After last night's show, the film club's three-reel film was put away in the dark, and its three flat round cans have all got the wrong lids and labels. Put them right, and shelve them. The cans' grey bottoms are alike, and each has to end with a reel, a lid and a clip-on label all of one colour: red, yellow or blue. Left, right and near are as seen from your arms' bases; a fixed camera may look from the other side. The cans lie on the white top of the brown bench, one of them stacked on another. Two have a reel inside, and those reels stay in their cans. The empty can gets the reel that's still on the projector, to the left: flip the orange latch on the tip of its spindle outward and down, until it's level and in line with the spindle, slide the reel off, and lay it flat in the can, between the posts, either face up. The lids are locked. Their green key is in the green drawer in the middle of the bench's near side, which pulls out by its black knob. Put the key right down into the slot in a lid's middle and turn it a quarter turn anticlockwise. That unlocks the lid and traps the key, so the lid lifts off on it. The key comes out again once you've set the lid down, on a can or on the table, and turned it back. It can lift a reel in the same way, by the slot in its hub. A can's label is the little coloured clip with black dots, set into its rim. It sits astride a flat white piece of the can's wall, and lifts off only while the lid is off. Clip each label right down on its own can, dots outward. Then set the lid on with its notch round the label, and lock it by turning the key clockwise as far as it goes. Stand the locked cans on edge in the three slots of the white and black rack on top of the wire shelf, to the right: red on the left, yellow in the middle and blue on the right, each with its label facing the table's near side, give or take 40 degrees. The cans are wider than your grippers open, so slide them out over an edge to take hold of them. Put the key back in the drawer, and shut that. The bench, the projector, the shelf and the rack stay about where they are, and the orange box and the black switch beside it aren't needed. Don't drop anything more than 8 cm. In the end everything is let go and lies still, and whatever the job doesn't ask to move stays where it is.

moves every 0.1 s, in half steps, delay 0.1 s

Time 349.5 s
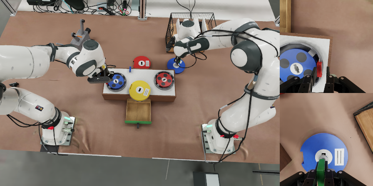C566 R574765431506600496550501587014e614626352 L446744380499600500400499495026e373611311

R499520502502468501490 L513522506
R499518502502466501490 L514520504
R500516500502470501490 L516518506
R500512500502496501490 L516518506
R500514500501518503490 L516518506
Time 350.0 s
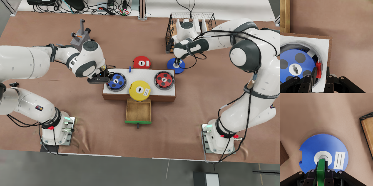C566 R574767431507600497538500592014e614627353 L446745380499600501400499495026e373611312

R501514498501532503490 L513518506
R501514498501538503490 L509514504
R501514498501530503490 L507506504
R501514498501518503490 L504498508
R501514498499510504490 L501498506
